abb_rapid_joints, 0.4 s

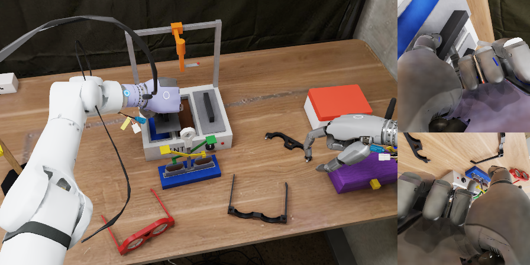R joints -78 -56 20 -109 -6 27 41, 420 -261 189, -7 42 -91, -99 -16 0, 30, tips -63 -140 230, -59 -179 231, -30 -142 132, -9 -144 128, 10 -152 121. L joints -7 16 50 -36 129 -42 50, 710 43 118, 63 2 -78, 18 -97 13, 12, tips -51 162 212, -52 184 214, -25 158 120, -4 160 116, 15 165 107. Camera 37 98 885, 59 -13 -79, -22 -98 0
T_ROB_R: MoveAbsJ [-78.2,-56.3,20.3,-108.6,-5.8,26.9,41.1], vmax, fine, tool0;
T_ROB_R: g_MoveTo 30.2;
T_ROB_R: Set_thumb [-63.1,-140.2,230.5];
T_ROB_R: Set_index [-59.4,-178.8,230.9];
T_ROB_R: Set_middle [-30.1,-142.0,132.0];
T_ROB_R: Set_ring [-9.4,-144.5,128.3];
T_ROB_R: Set_little [9.8,-151.6,120.6];
T_ROB_L: MoveAbsJ [-6.7,16.4,49.9,-36.0,128.6,-41.7,50.2], vmax, fine, tool0;
T_ROB_L: g_MoveTo 11.7;
T_ROB_L: Set_thumb [-50.8,162.0,211.8];
T_ROB_L: Set_index [-51.5,183.9,214.3];
T_ROB_L: Set_middle [-24.5,157.7,119.7];
T_ROB_L: Set_ring [-3.6,159.6,116.0];
T_ROB_L: Set_little [15.4,165.4,107.4];

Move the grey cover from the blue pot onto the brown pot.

T_ROB_R: g_MoveTo 32.5;
T_ROB_R: Set_thumb [-63.0,-140.5,230.4];
T_ROB_R: Set_index [-59.3,-178.6,230.8];
T_ROB_L: MoveAbsJ [-8.2,8.7,53.3,-26.7,126.6,-36.1,50.5], vmax, fine, tool0;
T_ROB_L: g_MoveTo 0.0;
T_ROB_L: Set_index [-51.4,183.7,214.2];
